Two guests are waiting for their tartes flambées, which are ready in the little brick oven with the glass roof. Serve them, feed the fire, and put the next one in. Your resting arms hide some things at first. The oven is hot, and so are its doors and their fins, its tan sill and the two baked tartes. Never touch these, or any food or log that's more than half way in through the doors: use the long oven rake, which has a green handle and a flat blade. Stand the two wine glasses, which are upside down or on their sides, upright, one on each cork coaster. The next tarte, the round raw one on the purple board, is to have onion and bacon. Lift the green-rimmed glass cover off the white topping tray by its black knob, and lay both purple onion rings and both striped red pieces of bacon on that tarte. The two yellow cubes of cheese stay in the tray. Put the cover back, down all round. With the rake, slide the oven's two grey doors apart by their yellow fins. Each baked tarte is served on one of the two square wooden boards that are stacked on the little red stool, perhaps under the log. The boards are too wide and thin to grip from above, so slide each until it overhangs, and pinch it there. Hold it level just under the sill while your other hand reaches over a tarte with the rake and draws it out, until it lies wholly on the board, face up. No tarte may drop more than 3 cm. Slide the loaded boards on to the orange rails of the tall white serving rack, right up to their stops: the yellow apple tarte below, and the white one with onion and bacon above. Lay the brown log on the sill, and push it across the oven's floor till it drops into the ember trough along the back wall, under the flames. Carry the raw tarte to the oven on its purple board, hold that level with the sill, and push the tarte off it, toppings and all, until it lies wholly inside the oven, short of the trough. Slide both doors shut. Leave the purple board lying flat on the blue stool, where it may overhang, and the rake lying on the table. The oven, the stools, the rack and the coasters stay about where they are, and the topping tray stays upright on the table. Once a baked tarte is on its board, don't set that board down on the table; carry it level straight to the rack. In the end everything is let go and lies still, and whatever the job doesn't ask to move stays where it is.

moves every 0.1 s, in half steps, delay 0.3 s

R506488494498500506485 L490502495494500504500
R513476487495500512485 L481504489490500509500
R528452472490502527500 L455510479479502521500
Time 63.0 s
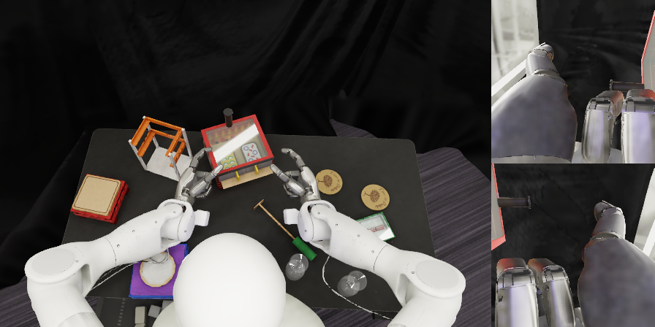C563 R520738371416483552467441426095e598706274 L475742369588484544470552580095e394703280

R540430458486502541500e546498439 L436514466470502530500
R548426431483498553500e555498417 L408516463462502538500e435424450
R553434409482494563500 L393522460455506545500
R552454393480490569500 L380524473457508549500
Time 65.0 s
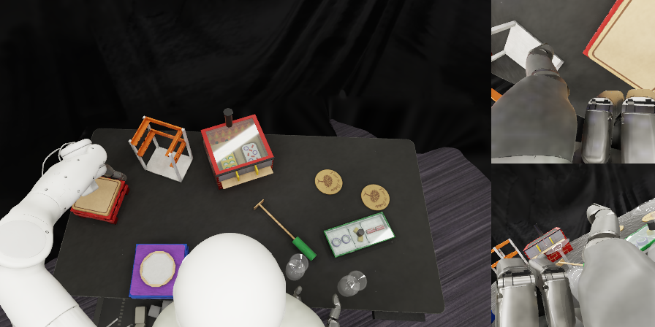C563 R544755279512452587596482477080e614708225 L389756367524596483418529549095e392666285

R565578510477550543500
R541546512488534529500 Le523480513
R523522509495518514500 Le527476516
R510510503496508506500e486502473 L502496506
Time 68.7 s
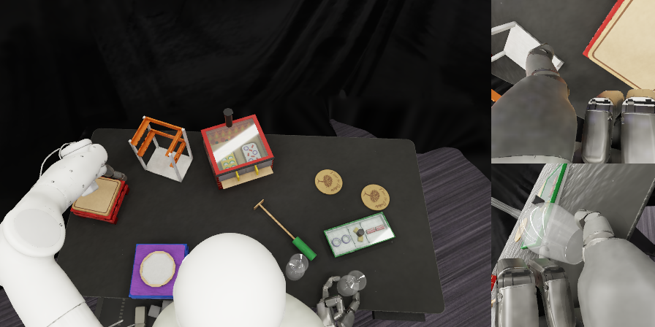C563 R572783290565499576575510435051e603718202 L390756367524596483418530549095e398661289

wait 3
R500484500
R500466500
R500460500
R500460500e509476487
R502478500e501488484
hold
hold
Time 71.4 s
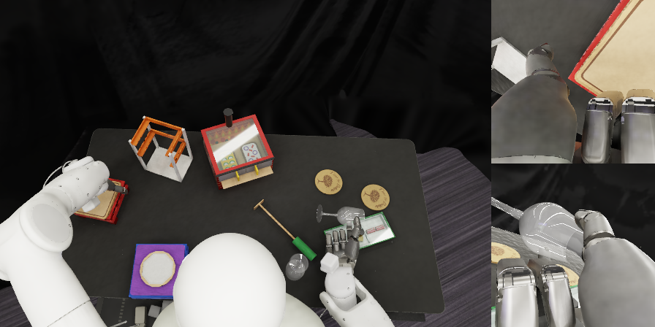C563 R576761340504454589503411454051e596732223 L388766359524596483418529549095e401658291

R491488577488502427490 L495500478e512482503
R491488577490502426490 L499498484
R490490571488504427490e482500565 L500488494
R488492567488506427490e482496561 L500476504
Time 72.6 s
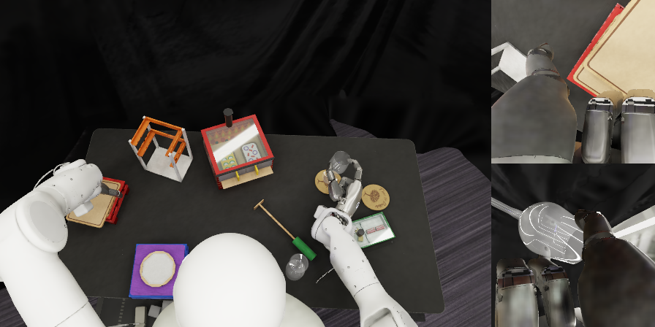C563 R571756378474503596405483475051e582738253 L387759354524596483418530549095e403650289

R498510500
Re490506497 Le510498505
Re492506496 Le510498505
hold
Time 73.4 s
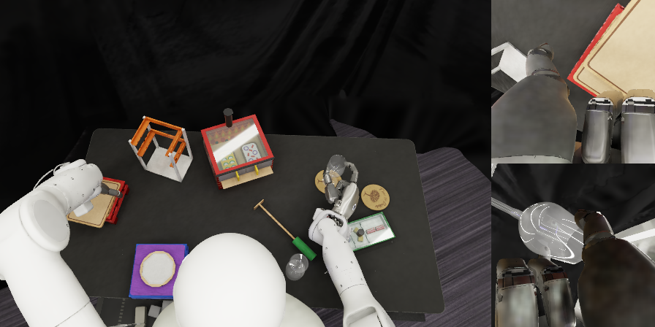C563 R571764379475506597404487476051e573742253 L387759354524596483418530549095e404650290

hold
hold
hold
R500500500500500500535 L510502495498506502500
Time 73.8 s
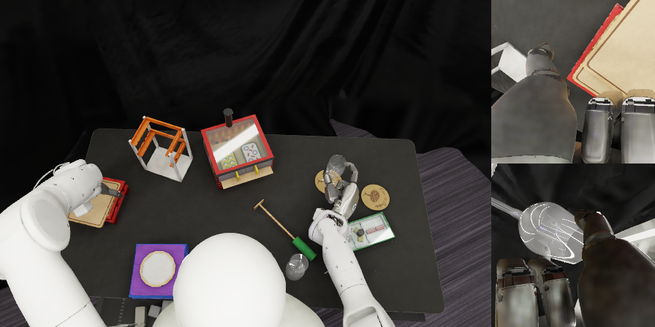C563 R571764379475506597404487476051e573742253 L387759354524596483418529549095e404650290

R500500500500500500535 L517502489496514502500
R500500500500500500525 L539500478492532504500
Re480510493 L556502467488546509500
Re475512491 L572504458487558511500
R498504500 L581504451485566513500
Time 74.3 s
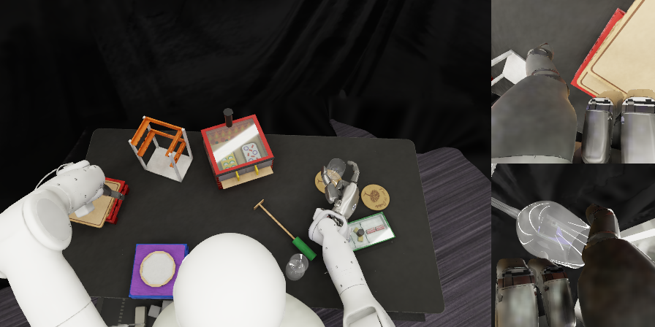C563 R571764379475506597404488476078e573742253 L390759353521595479422529555095e406648290

R505492486 L585504449485568515500
R510484471 L583506449485568515500
R515478455e507514442 L585508449485568513500
R521468443e508514427 L587508449487568513500
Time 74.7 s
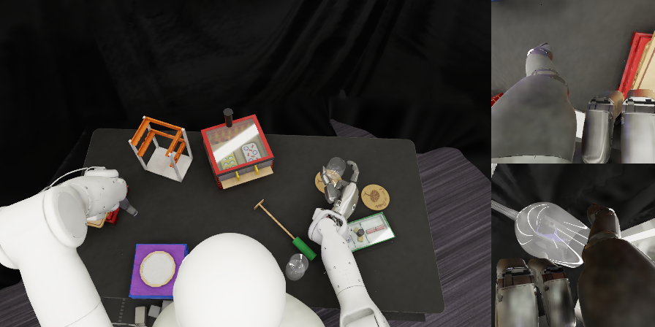C563 R571763378475506597404487476079e572744250 L409760342495593463456532584095e418642292

R517450455 L585508449489568513500
R514428471498500500500 L583510447487570513500
R512450467497498520500 L583510447487570515500
R508480459496496536500e470518442 L585510447489568515500e542500499
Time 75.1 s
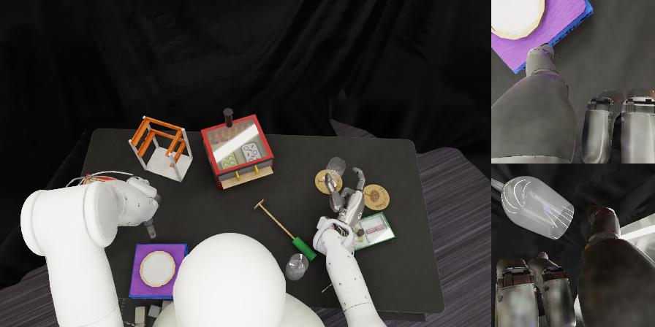C563 R573757369474506596404486475079e575745240 L425762333470588462494538592095e431638294

R502502440495492552500e455522421 L583512449491568513500e528504500
R503514420492492567500 L583512447491568511500
R503520414490492569500 L571510454491560511500
R507522409490492571500 L562508460493552510500e526512502
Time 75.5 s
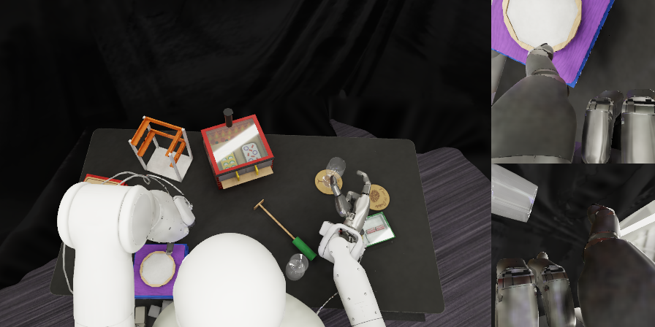C563 R572750361469502595411465472079e578745229 L445764322444580478536547580095e445637294

R507524407490494569500 L540506474494536508500e492512508
R508524407490496569500 L525504484496520502500
R509528409492496569500 L512502493498510500500
R509530411492496569500 Le465510512
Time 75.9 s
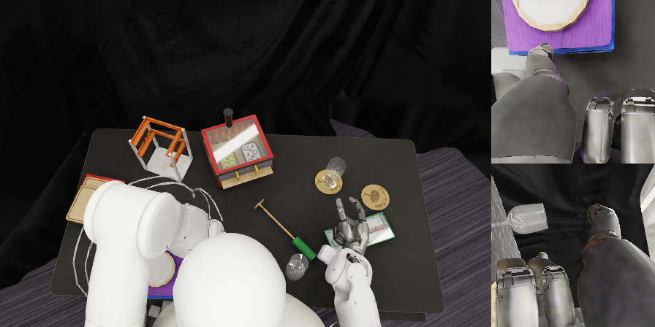C563 R569755343463489592448420470079e571744210 L460766312433575499562556556095e453639294

R509530409490494567500e488460427 Le451514515
R508530407490492565500e506452432
R507528409490490565500
R503530410488490565500 Le461514510
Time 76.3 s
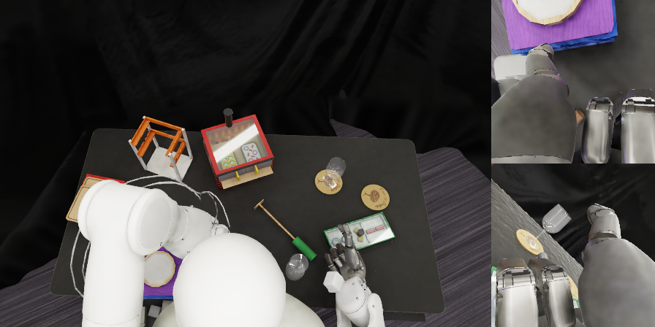C563 R566761324468475591503403475079e563739193 L462767311433574503565557550095e449641295

R499532408486490563500e527448454 Le445520513
R495532408486488563500e558440462
R487530415482488561500
R479528421480490561500 Le458518508
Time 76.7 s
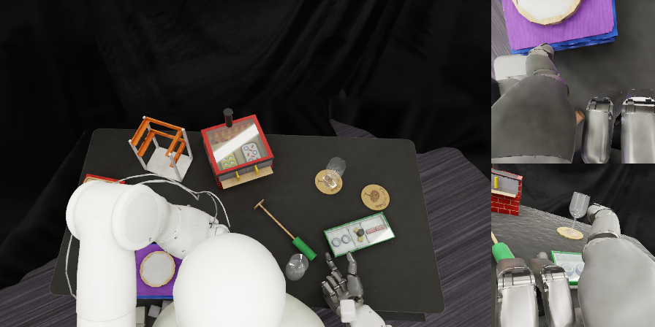C563 R562767306476468592558420487079e565730181 L462767311433574503565557550095e444642297

R468526436477494559500e610440526 Le453520511
R457522448475498558500e599458548
R444520475475510558500
R436514502475520556500
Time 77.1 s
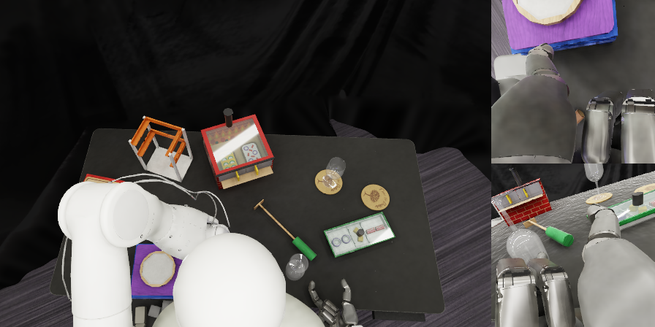C563 R553774288486473595592462503079e582718178 L462767311433574503565557550095e440644298

R437506522479528549500e454544495 Le470516506
R446504535482534541500e450546499 Le470516506
R470498532491526525500
R487496525497518510500
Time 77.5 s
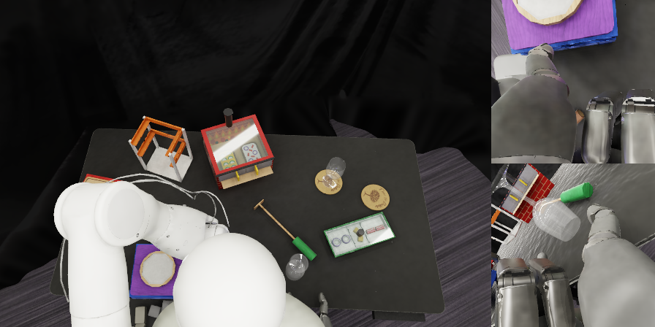C563 R536781284506498600599515494079e586719183 L462767311433574503565557550095e437645298

R507494516502512500500
R517492511508506494500
R519490509508504494500
R519490509508506494500
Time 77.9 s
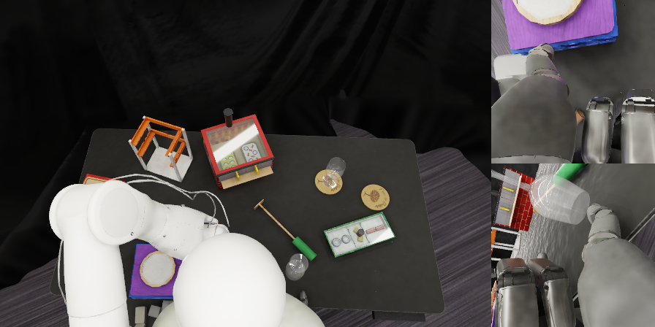C563 R528782287517509598594529481079e580724183 L462767311433574503565557551095e435646299

R519490509508506494500
R519490509508504492500
R512496505504502494500
R508498504
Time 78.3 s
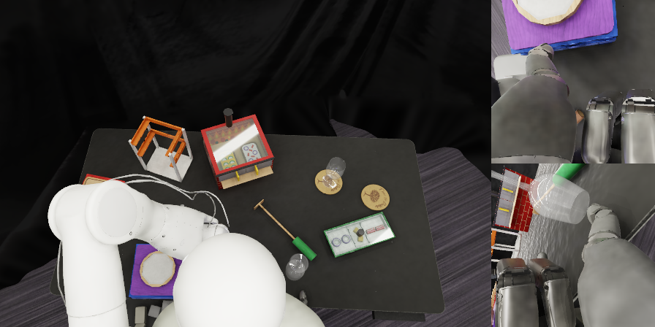C563 R529781288519507598594529480079e579725183 L462767311433574503565557551095e434647299

R504498502
hold
hold
hold
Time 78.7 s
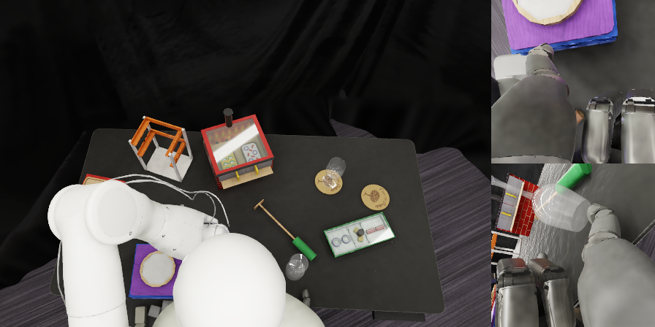C563 R530781288520505598594527480079e579725182 L462767311433574503565557551095e434647299

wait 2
R505502516
R510506533
R513510547
R513510553
R508506542
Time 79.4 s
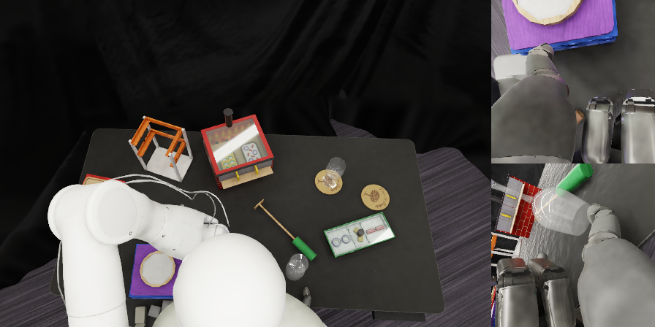C563 R531781292520505598594526479079e579727184 L462767311433574503565557551095e434647299

R506506528e512512525
R503504512e513506517
hold
hold
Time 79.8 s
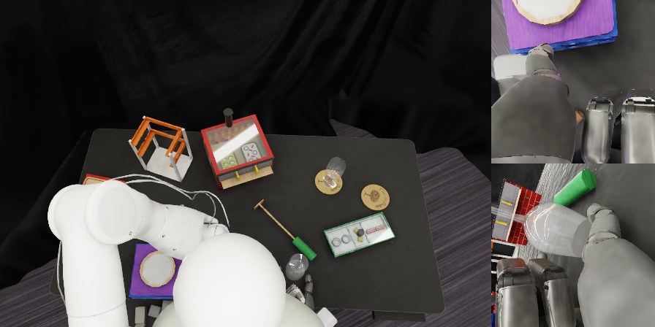C563 R533783301520505598594527479079e579731189 L462767311433574503565557551095e434647299

hold
R500500500500500502460
R500500500500500502460
R500500500500500500460
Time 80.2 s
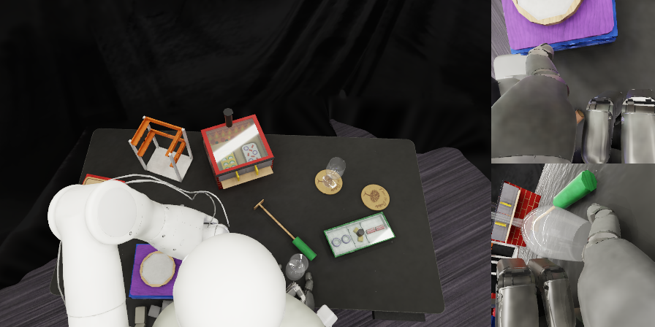C563 R534783301520505598594526479079e580731190 L462767311433574503565557551095e434647299

R500500500500500500460
R500500500500500500460
R500500500500500500460
hold
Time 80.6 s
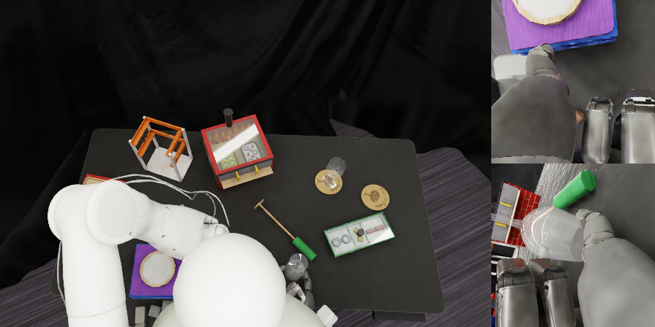C563 R534783301520505598594527479053e580731190 L462767311433574503565557551095e434647299

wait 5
R500482500
R500466500
R500462500
R500462500
R500478500
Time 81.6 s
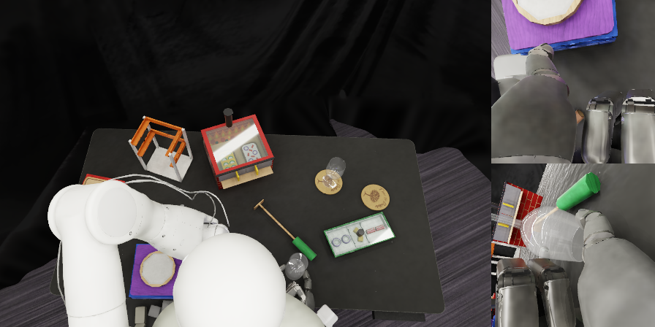C563 R534779301520505598594527479053e581730189 L462767311433574503565557551095e434647299

R500496500
hold
hold
R508498506502500492490 L498514498
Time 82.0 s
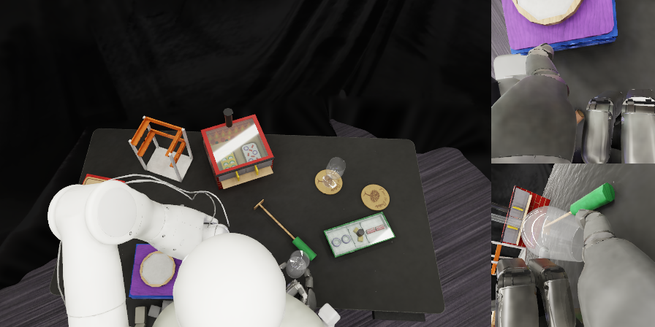C563 R533774301520505598594527479053e582728188 L462767311433574503565557551095e434647299

R517494513503500484490 L498528498
R534484530508500463490 L500536498
R549480541513498445490 L500540498
R561476550514498435490 L500530498
R570472558516498429490 L500518500e488526507
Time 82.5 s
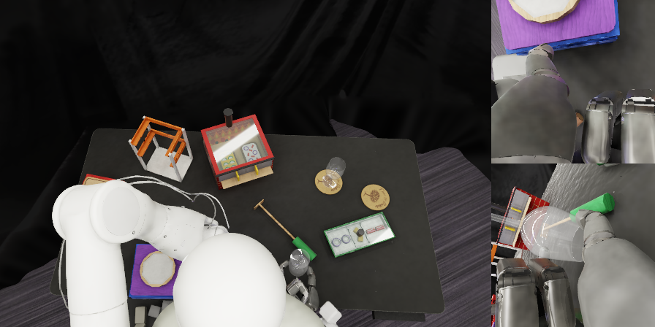C563 R536773303520501598597517480053e584728189 L462771311433574503565557551095e435650300

R572472560516498427490 L494508500e478518503
R572474560514500427490 L486502499
R572474558514498427490 L480500499
R572474558514498427490e547478553 L478500501
